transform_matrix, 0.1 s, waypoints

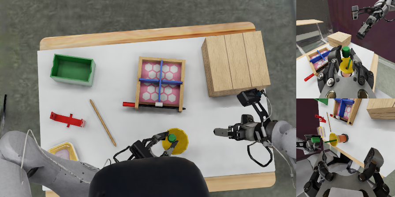R 279 -253 190, 26 63 -73, 22 -77 -60, 120. L 254 -82 209, 60 -80 2, -80 -60 7, 24. Camera 186 -9 1345, 17 -1 -99, -8 -100 0
right matrix: 0.940 0.217 0.265 0.279 0.000 -0.773 0.634 -0.253 0.342 -0.596 -0.727 0.190; gripper: 0.120
left matrix: 0.043 -0.799 0.600 0.254 0.059 -0.597 -0.800 -0.082 0.997 0.070 0.021 0.209; gripper: 0.024

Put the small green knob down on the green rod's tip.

right matrix: 0.941 0.219 0.260 0.279 0.004 -0.772 0.635 -0.253 0.340 -0.597 -0.727 0.190; gripper: 0.121
left matrix: -0.007 -0.825 0.565 0.244 0.034 -0.565 -0.825 -0.089 0.999 0.013 0.032 0.209; gripper: 0.010
